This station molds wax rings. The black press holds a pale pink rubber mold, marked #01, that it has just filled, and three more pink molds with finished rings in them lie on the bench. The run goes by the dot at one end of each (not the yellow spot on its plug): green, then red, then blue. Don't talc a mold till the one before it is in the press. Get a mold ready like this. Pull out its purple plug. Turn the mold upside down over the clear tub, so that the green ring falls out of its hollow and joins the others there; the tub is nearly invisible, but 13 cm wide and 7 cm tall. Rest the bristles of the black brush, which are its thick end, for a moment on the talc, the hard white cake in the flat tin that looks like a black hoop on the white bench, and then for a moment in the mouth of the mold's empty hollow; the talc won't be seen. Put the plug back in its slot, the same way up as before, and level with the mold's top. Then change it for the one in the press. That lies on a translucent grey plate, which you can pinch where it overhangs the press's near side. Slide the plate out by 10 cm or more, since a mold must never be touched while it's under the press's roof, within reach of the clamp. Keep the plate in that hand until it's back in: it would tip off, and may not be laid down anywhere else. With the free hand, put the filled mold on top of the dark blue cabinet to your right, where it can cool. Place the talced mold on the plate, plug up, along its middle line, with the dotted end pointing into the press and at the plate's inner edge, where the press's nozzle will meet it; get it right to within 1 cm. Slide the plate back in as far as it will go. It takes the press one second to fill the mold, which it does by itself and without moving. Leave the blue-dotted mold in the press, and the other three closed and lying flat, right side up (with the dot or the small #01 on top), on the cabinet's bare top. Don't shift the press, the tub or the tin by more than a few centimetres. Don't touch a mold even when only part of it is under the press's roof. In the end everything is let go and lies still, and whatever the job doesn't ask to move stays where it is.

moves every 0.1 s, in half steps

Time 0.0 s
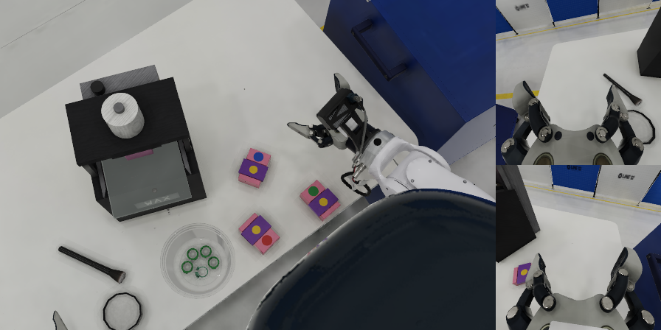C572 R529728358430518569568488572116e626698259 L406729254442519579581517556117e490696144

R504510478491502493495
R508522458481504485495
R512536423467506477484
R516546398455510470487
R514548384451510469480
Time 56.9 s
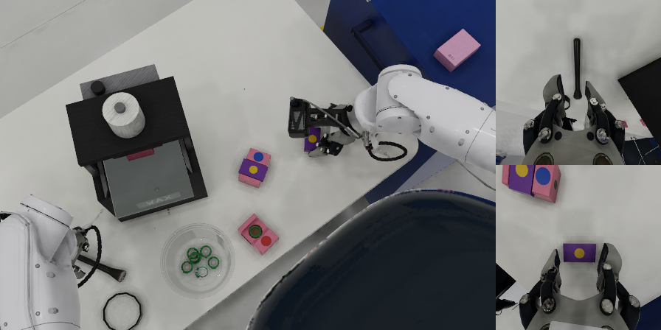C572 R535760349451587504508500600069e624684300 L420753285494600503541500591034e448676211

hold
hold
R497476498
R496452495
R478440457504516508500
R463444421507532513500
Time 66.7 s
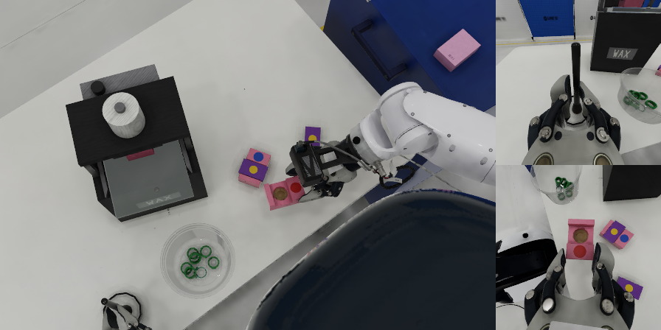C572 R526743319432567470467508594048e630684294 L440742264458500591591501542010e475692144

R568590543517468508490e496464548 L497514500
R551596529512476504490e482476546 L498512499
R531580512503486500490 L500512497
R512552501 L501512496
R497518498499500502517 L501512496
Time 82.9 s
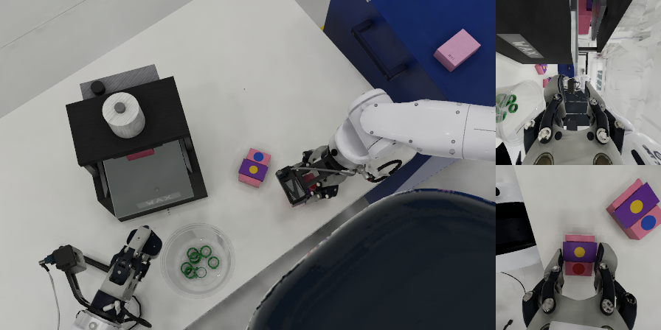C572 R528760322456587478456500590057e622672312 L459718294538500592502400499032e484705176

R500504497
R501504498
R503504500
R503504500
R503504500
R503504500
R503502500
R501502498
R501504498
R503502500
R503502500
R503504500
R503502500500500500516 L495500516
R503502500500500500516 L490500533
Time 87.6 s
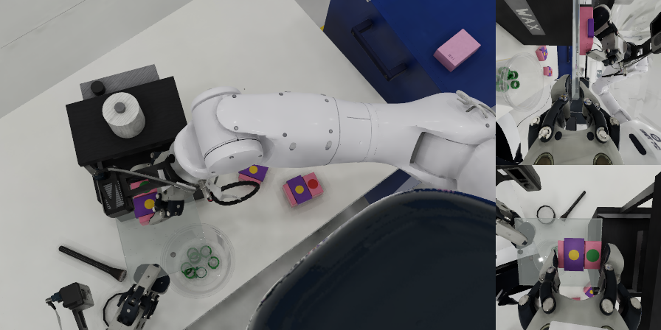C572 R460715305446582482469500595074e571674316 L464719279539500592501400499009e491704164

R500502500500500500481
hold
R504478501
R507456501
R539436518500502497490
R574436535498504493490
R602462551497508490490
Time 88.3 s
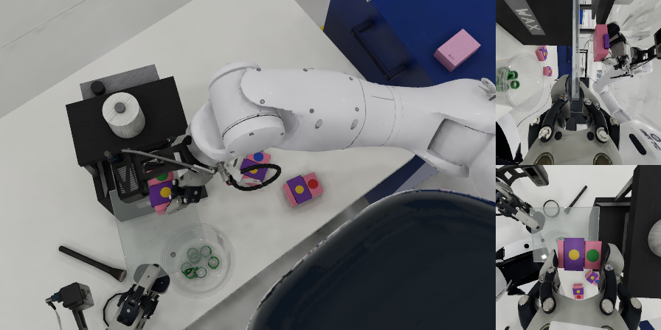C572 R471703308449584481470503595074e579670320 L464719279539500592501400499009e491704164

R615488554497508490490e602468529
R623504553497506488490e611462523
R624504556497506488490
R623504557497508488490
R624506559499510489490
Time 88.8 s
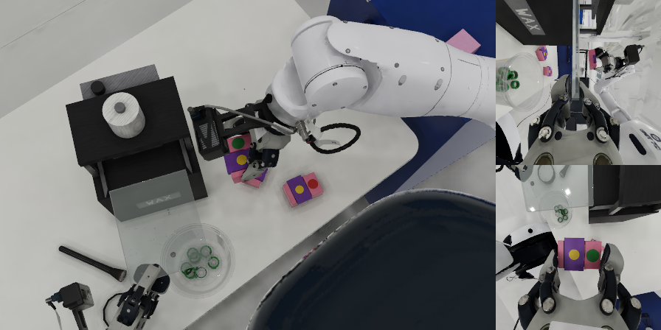C572 R501703321457588480476510597074e604662323 L464719279539500592501400499009e491704164

R622506562499512492490
R619506565499514492490e600446482
R616508570499520492490e594442477
R613508576501524493490
R610510580502526497490
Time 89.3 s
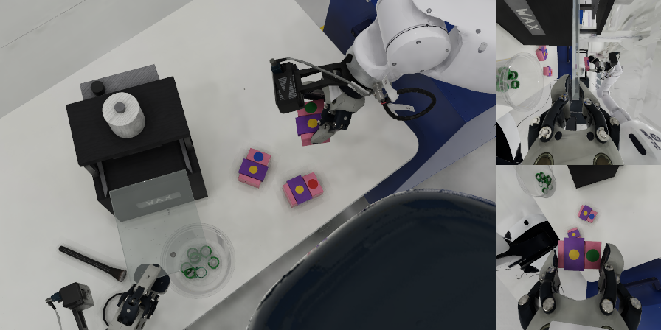C572 R530704338459590486492512599074e628649318 L464719279539500592501400499009e491704164

R608512586504530498490
R604514591504534498490
R601512594506536499490
R597514596509540502490
R595518599509544502490
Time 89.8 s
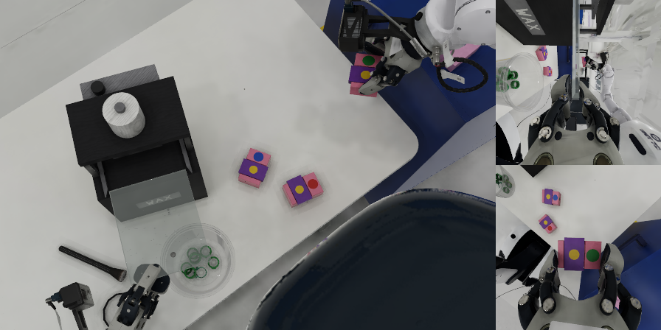C572 R554707362455589505524507597074e641638309 L464719279539500592501400499009e491704164

R594520601508544503490
R591518604509544505490
R590518603509546505490
R588516602509546505490
R591516601509546505490
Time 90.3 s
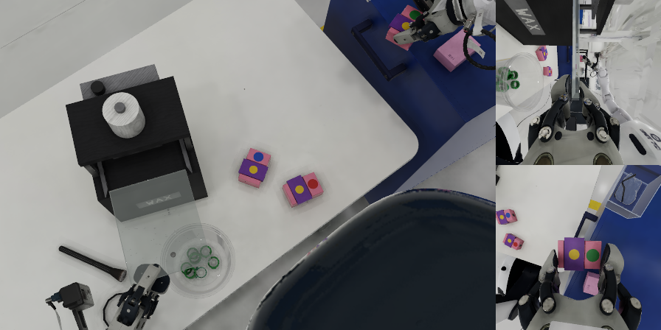C572 R574710386456585529557502582074e644634306 L464719279539500592501400499009e491704164

R591516601511546506490
R565542573508532503490
R541566545503520502490
R518562516500510500490
R510546503
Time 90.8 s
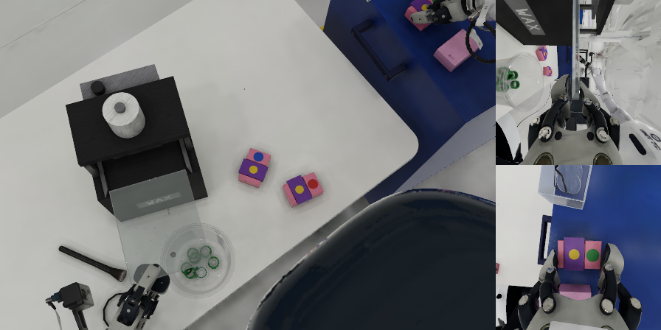C572 R587721402463582544576500565074e641639309 L464719279539500592501400499009e491704164

R502522501500500500515
R503508500498500499515
R503500500500500500512
hold
hold
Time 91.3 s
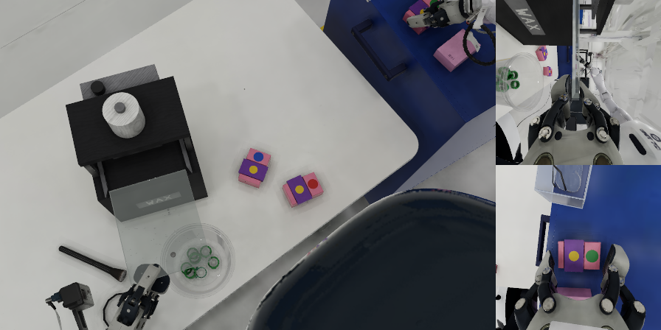C572 R587723402462581544576500565088e641640309 L464719279539500592501400499009e491704164

R504502498
R504502498
hold
hold
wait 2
R496474499
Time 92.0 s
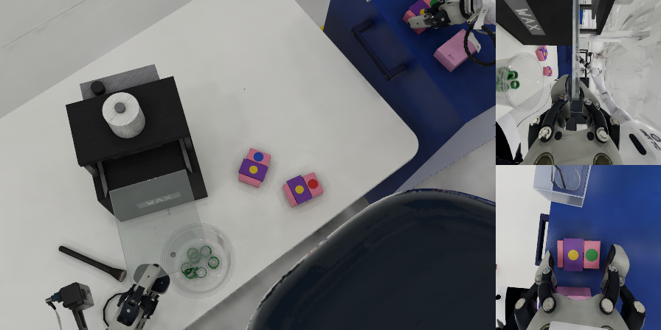C572 R588723402463582544576500565088e641640309 L464719279539500592501400499009e491704164

R494450498500500497500
R454436484501510496500
R416440465501518493500
R377466443499516494500
R369488441498518493500
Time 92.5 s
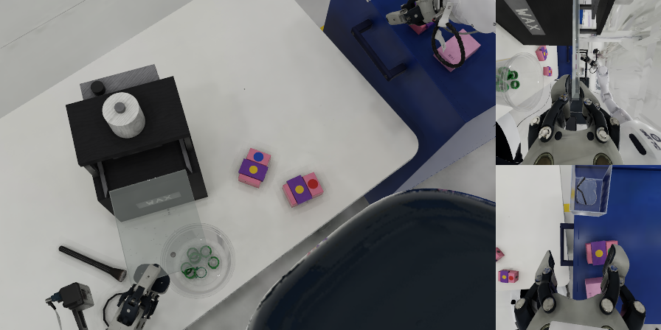C572 R576712396474584548584495554088e641638309 L464719279539500592501400499009e491704164

R364506427496516492500
R367508427499516494500
R380522414497514498500
R394534402494510498500
R418550393493504499500e454562510
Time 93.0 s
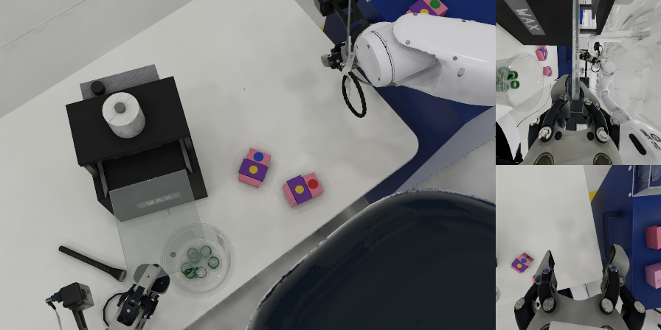C572 R547717375489587548592491539088e626653318 L464719279539500592501400499009e491704164

R435560388493502502500e464598482
R457574383490500503500
R463580378489498507500
R473582378489500507500e487622409
R476582375488500506500
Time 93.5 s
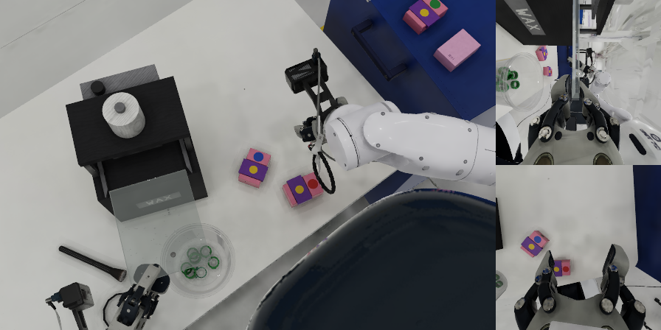C572 R535734348486588545592494539088e620682305 L464719279539500592501400499009e491704164

R477578380489498504500
R477576383489498504500
R482558410492500504500e488554415
R486544431493500502500e488542427
R493522467
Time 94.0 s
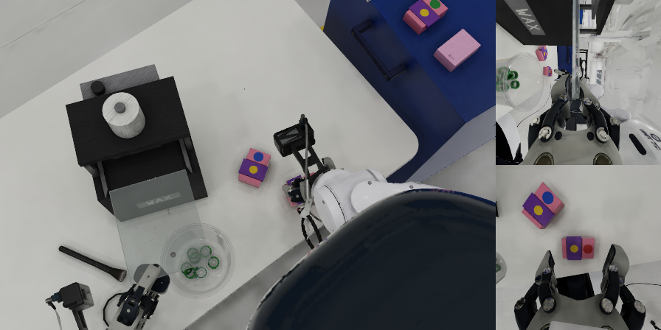C572 R530750322483591538591500541088e617697284 L464719279539500592501400499009e491704164

R499508489
hold
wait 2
R495520504
R491540505
R496552499e480526444
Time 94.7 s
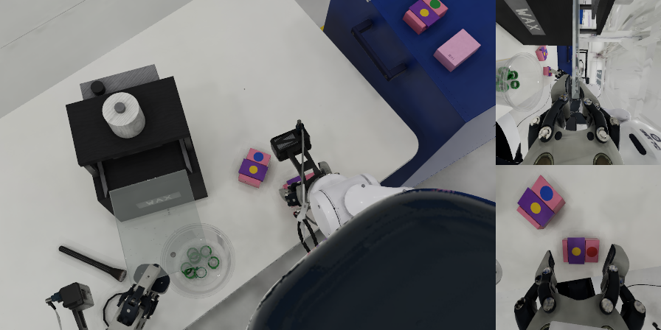C572 R528756323482591539591500542088e616699280 L464719279539500592501400499009e491704164

R500552497e479526433
R505534494497504500467
R504512498500504500467
R500500503502502501478e493506479
R500500500500500500482e494506482
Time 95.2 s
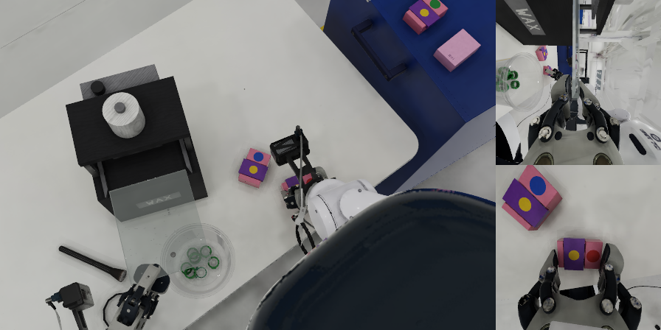C572 R529761322483591539591500540074e613703271 L464719279539500592501400499009e491704164

R501502498498500499482
R500500500500500500482
hold
R498474499
R497448498500498500490
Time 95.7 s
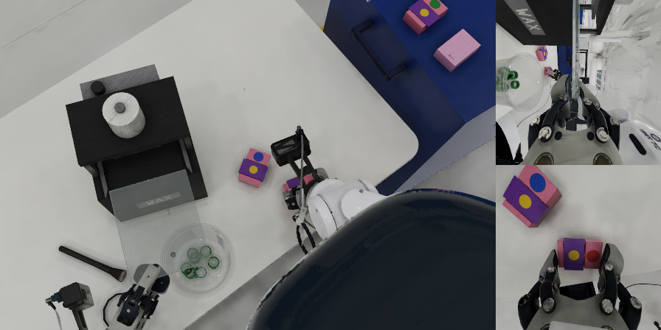C572 R529760321483591538592500540074e613703270 L464719279539500592501400499009e491704164

R472410496499480502490
R452388490496466502490e476500537
R425382485498452503490e470482588
R410390476495442504490
R410392483499434502490
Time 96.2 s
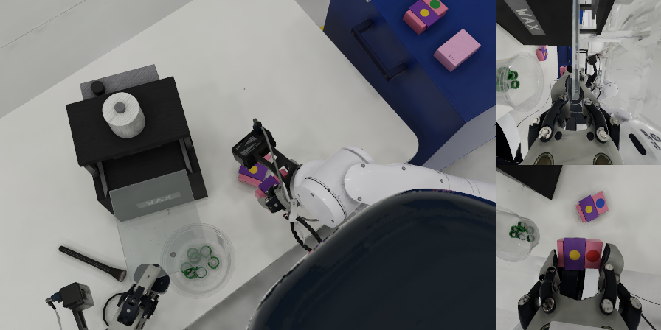C572 R513733315470593521568506573074e606694295 L464719279539500592501400499009e491704164

R413392491502436501490
R406400480498436503490
R404402483498436503490
R390420482502436504490e396432558
R376434487506434505490e385438537
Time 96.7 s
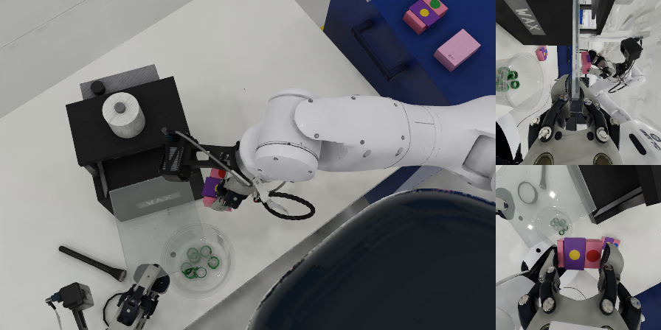C572 R488710309462592497512508599074e586677317 L464719279539500592501400499009e491704164

R369458486509436507490
R363470490513440510490
R395512489508454506490
R422538493506468505490e442466496
R466550499503486500490e478474506
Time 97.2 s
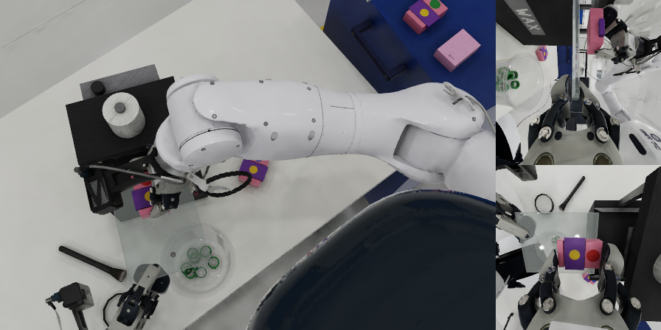C572 R461711307459590486469500595074e564668317 L464719279539500592501400499009e491704164

R494540505
R503522502501500498516
R503508502501500498516
R500500503500500500512
Re502486507
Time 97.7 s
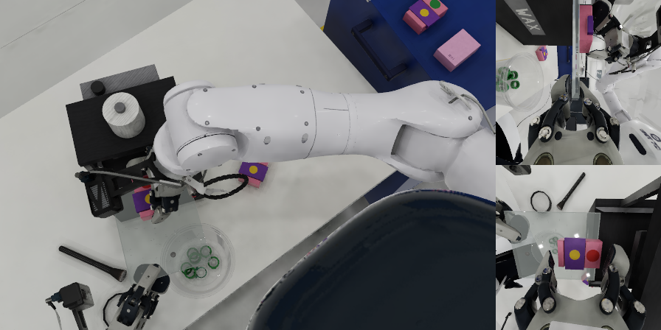C572 R460715307460591486468500595088e563667317 L464719279539500592501400499009e491704164

Re502486507
R502500504
hold
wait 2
R502480501
R503460500
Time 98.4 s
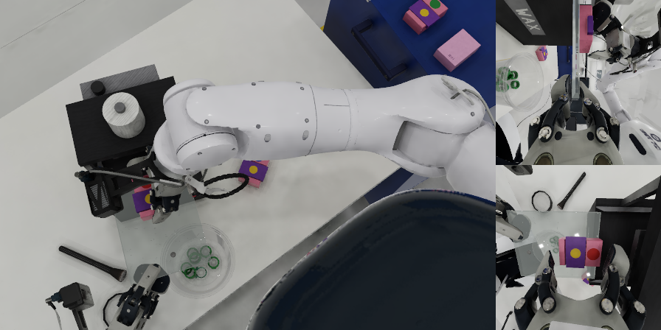C572 R461714307460591486468500595088e563665318 L464719279539500592501400499009e491704164

R528438487502496501500
R557430473500490503500e547464534
R585456465500486503493e577468537 L496496515
R606486468502482501493 L491494531
R606522501500480500489 L485494552
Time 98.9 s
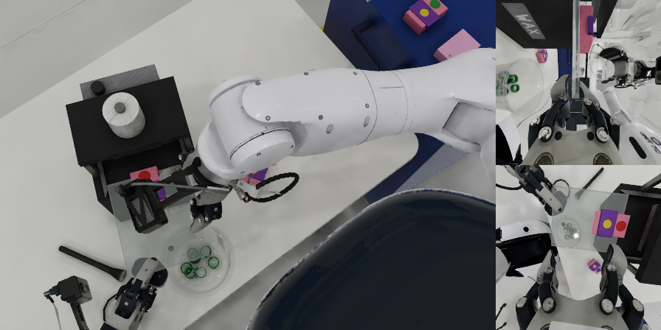C572 R477702300461590482459500591083e577660325 L463718281539500592501400500009e489704166

R596540539499480502493 L484494563
R577550570498486499492e586490506 L482494569
R560552582498488499495e562488502 L480494568
R542542570500492500495 L480494568
R531532552500498500500 L481494566
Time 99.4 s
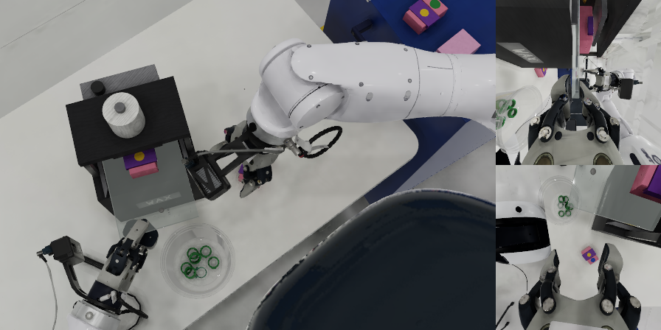C572 R495713316462589476445500584071e596659326 L457718299539500592501400500009e482704181

R516516522 L487496553
R505506509 L489498540
L493502528
L496502522
L499500512
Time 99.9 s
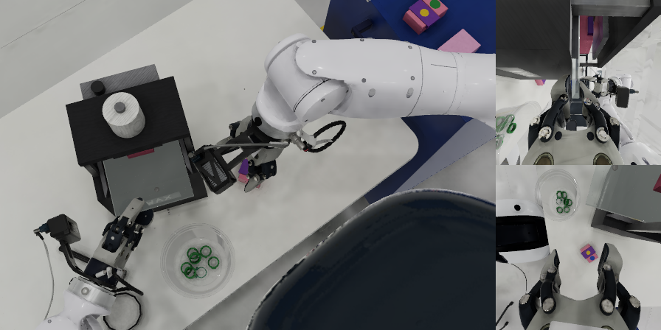C572 R496714318463589476445500584070e598659326 L455719306539500592501400499009e478703188

L501500506
L501498506
L501498506
L501498506
L501498506
L501498506
L501498506
L501498506
L501498506
L501498506
L501498506
L501498506
R511484499500490503500 L501498506500500500527
R521468496502480507500 L501498506500500500527
R561484497507474521500 L502500501498500499520
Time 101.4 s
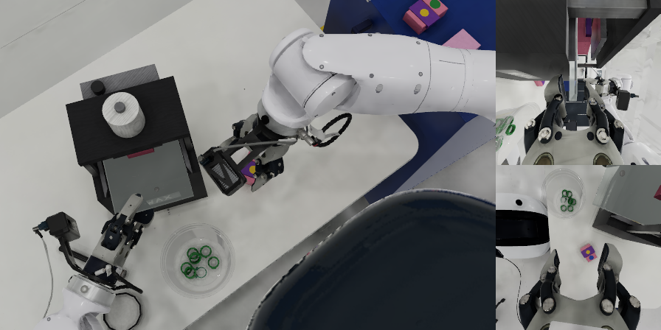C572 R498712317463589473439498579070e600658326 L455718307539499592501400499030e478703189

R599508491511470531500 L503504500
R587542502506476518500 L507504478
R545550507501480506500 L512504456497500500500
R522550514499480502500 L504520432475506509500
R519550518500480503500 L497528422458512515500
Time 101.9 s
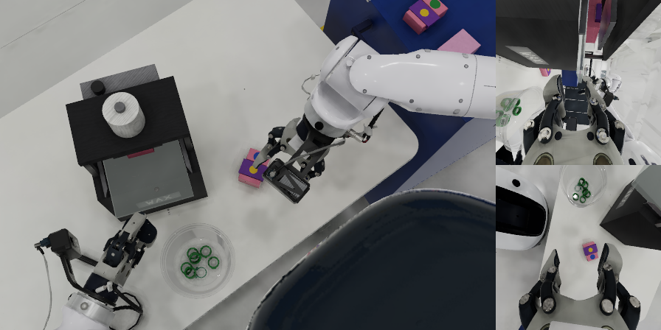C572 R513721318456583466422483560070e613657322 L456721297541512590504401511034e478703181

R495574536499478492500 L485528435447516522500
R472598552498476480500 L478534453442516526500
R458606564500472477500e321456538 L463534469442512529500
R461604566502474478500 L457540474442510529500
R472580552504482482500 L447544484444504533500
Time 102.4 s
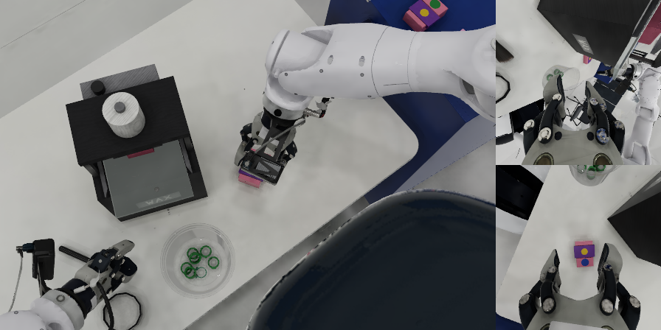C572 R505744329476586455409496541070e583649329 L448732286540565565528424559034e461695178

R480558535503488487500e384516476 L436550491445498535500e421446543
R491530518501494493500e431502484 L431554497445496535500e429442559
R500510513 L422558500444496540500
R501500506 L425556502445494538500
L428554505445494538500
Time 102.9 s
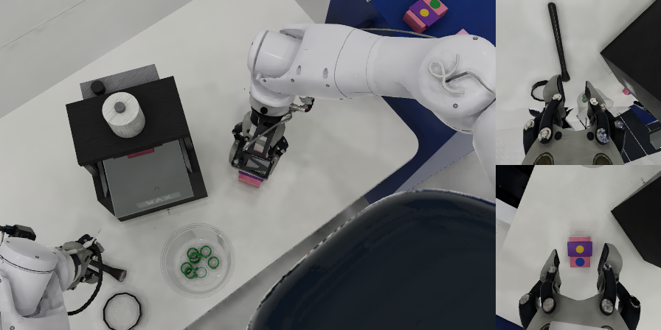C572 R503750332482587454407500537070e569651326 L429747285509597523541475588034e448683195

Re484484498 L442544503455496531500
Re481480498 L452534503465496526500
R504500505 L473518499482496514500
L494504501495498504500
hold
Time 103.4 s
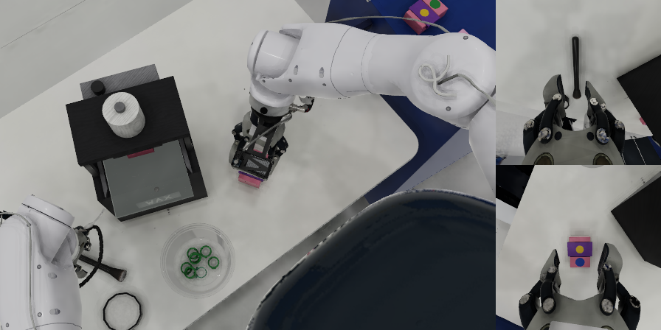C572 R503750332482587454407500537070e567649325 L421753285495600503541499591034e448676210

hold
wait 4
R503522502500498500500
R506544505499496502500
R510558500
R507556501
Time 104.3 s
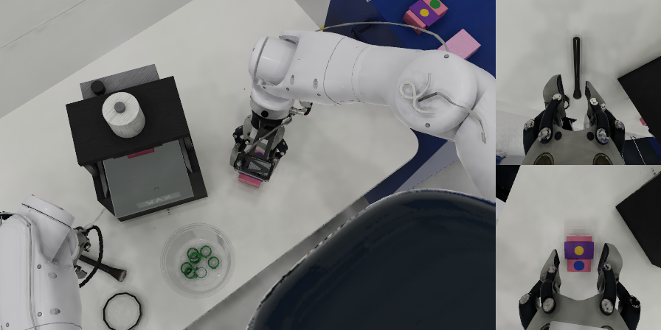C572 R503757333481587454407499536070e564654323 L421753285495600503541499591034e448676210

R504534498500500497470
R504514498500500497470
R502502501500500500481e491492498
R503502500501500498485e493492499
R506502502502498497485
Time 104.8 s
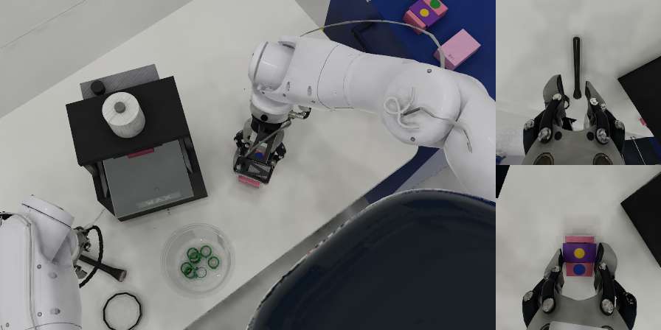C572 R503760333482587454407500536056e561657321 L421753285495600503541499591034e448676210

R503500500500500500485
hold
hold
hold
hold
R502484501
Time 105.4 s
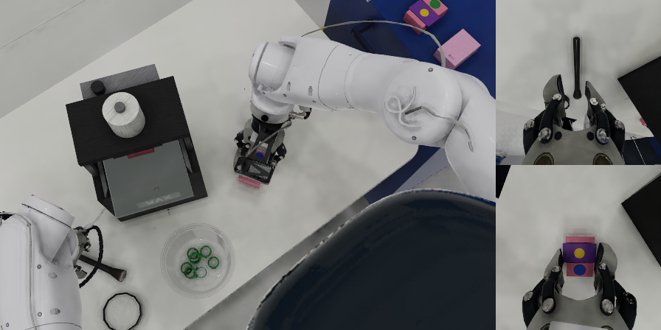C572 R504760333482587454407500536056e561656321 L421753285495600503541499591034e448676210

R500468500
R498434506499504502490
R498410509497510500490
R497438536492534507490
R497480556487556513490e549496515
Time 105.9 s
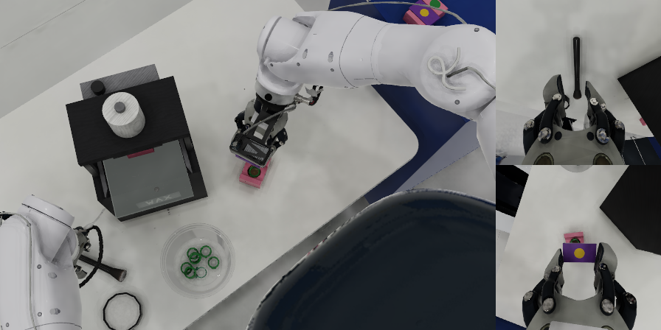C572 R502745337470584454415498552056e571646327 L421753285495600503541499591034e448676210

R511510567484566511490e550514511
R513514568485564509490
R514514564485564509490
R513512558485566509490
R543512533493566499490
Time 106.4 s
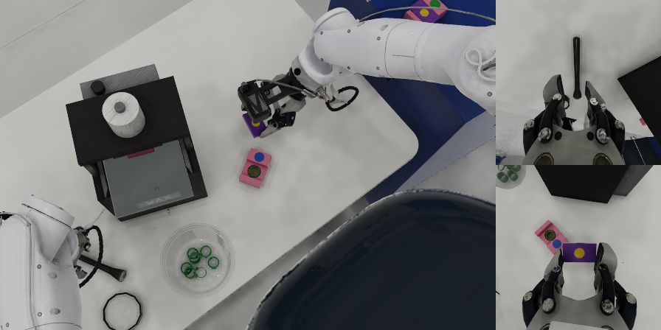C572 R505748353441575470456501590056e583650329 L421753285495600503541500591034e448676210

R572512508497564490490
R599506471499556482490
R613504449502550474490
R586526448502534478490
R554550463500520487490e534520489
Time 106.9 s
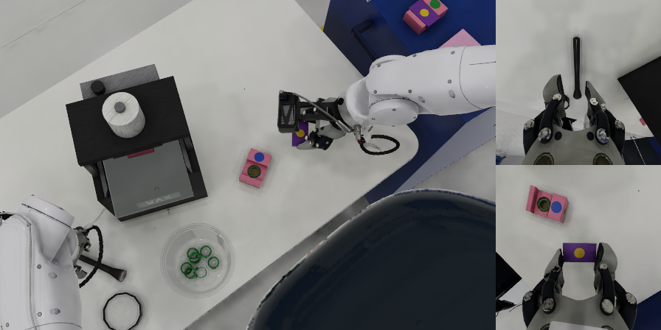C572 R529753349449586503506500600056e610642327 L421753285495600503541500591034e448676210

R528554481499508494490e506530495
R511544489
R498520499500500500515
R498506499500500500515
R499500502500500500511
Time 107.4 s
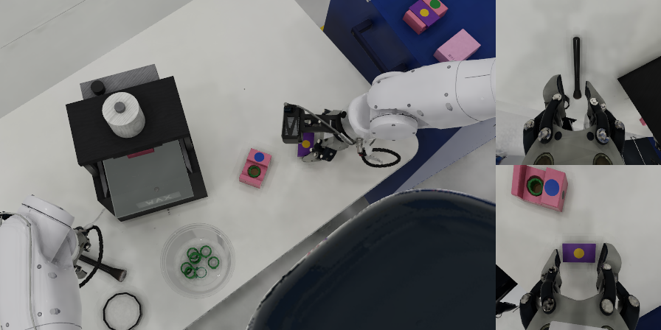C572 R532760347450587504508500600068e611646327 L421753285495600503541500591034e448676210

hold
hold
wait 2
R497478498
R495458496
R461442482503512515508
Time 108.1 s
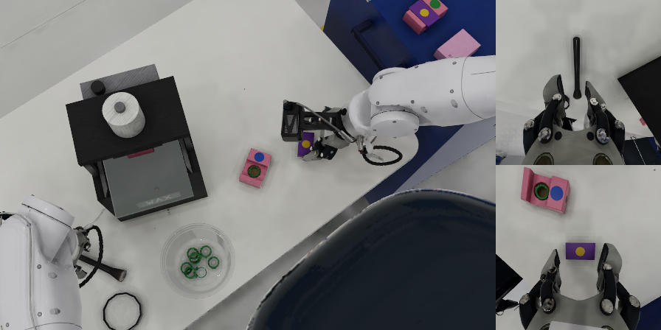C572 R530755346449586506510500599070e612645326 L421753285495600503541500591034e448676210

R430438466508524526508
R410464443505526532513
R402492437505528536509
R424508441502522527509e468558498
R447508451501514518505e477552494
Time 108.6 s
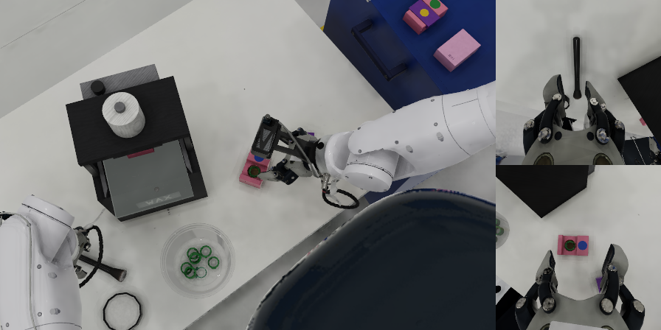C572 R509749336432569525534499594086e609651326 L421753285495600503541500591034e448676211

R472504478500508510500
R490504487
hold
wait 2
R501514498 L500522500
R501528498 L498542499
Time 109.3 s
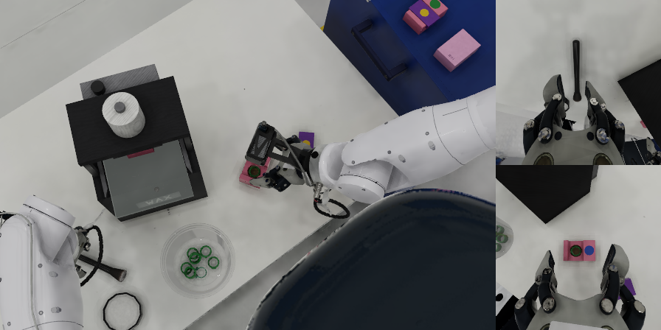C572 R507750334431567526536501593088e607655326 L420754285494600503541500591034e449676211

R501536496 L504554495
R502538494 L504554495
R502538494 L505532496498500499480
R504536495 L504510498498500499480
R502520497501500498467 L502500501500500500481
